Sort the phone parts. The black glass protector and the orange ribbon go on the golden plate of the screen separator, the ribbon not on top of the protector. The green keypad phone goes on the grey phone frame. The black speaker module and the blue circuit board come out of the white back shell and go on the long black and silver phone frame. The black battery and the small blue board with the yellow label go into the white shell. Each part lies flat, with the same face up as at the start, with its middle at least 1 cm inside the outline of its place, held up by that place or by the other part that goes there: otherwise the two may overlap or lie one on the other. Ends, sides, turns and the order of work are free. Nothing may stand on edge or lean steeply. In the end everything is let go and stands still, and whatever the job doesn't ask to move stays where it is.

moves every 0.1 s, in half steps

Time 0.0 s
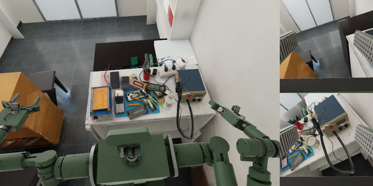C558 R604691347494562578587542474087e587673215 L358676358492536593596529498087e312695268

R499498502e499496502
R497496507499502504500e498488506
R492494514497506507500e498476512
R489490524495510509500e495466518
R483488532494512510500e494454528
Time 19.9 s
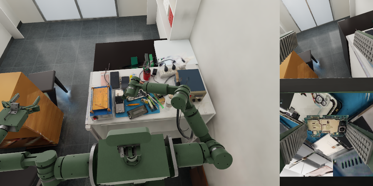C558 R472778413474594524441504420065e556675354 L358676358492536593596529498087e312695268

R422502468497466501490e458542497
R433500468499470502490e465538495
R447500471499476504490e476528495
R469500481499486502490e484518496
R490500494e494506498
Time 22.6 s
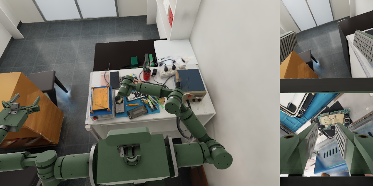C558 R463773409473594521443502418029e549677351 L358676358492536593596529498087e312695268

hold
hold
hold
R518502514500504500500e512496507
R565506542501514498500e538484517
R617512569501524498500e567472526
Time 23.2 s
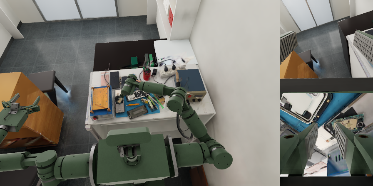C558 R469774413475594523439503421030e552676353 L358676358492536593596529498087e312695268

R651518575499530497500e587468529
R659524561497530497500e591474526
R635526539497526497500e580480520
R586518520498516499500e551488511
R531506508e522494504
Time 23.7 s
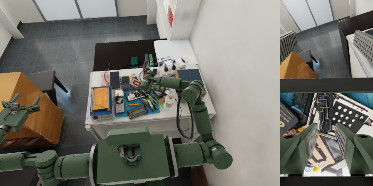C558 R505780427483595526422503437030e573669359 L358676358492536593596529498087e312695268

R506500500
hold
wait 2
R498500499
R499502497
R500502496
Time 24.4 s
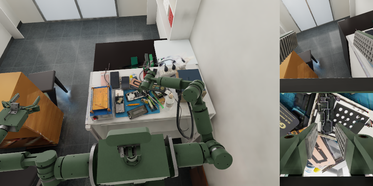C558 R505780426483595526422503438030e574669359 L358676358492536593596529498087e312695268

R501502496
R501504498
R500504500
R500504500
R500506500
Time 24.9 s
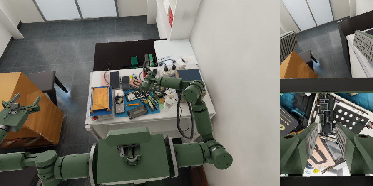C558 R505781426483595526422503438030e574669359 L358676358492536593596529498087e312695268

R500506500
R501504498
R501504498
R500504500
R500504500
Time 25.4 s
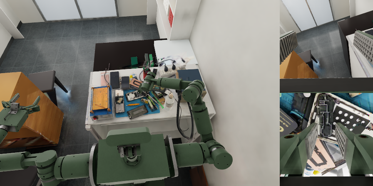C558 R505782426483595526422503438030e574669359 L358676358492536593596529498087e312695268

hold
R500504500
R500504500
R500500500
hold
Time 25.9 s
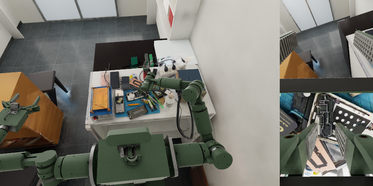C558 R505782426483595526422503438030e573669359 L358676358492536593596529498087e312695268

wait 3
R501498498
R501498498500500500482
R500498500500500500482
R500500500500500500488
R500500500500500500491
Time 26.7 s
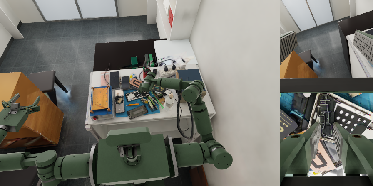C558 R505782426483595526422503438021e574669359 L358676358492536593596529498087e312695268

R500498500500500500491
R500500500500500500491
hold
R500498500
R500492500
R500488500
R494476498500494500490
R488466493500488500490
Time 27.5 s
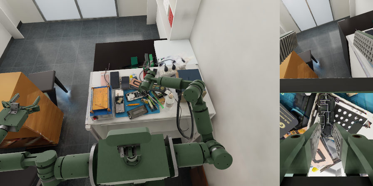C558 R505779425482595526423503436021e574668358 L358676358492536593596529498087e312695268

R493480495500492500490
R498496499
hold
hold
R468494488500496500490e484502496
R393486448502488501490e439506485
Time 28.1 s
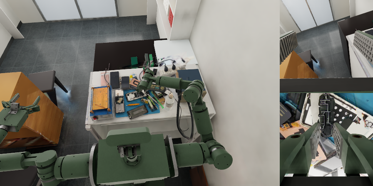C558 R497776422481595525427503431021e570669357 L358676358492536593596529498087e312695268

R322490395501478503490e395514466
R301502355499474502490e379524453
R331518349496478499490e390530451
R398520392496486499490e429524466
R463510458498494499490e477508487
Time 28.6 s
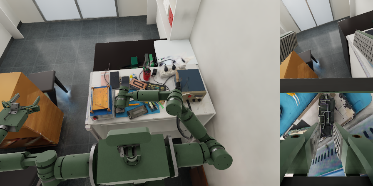C558 R458777391476595519440501420021e546674348 L358676358492536593596529498087e312695268

R494500493
hold
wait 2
R502512501
R503524499501498503490
R503520499
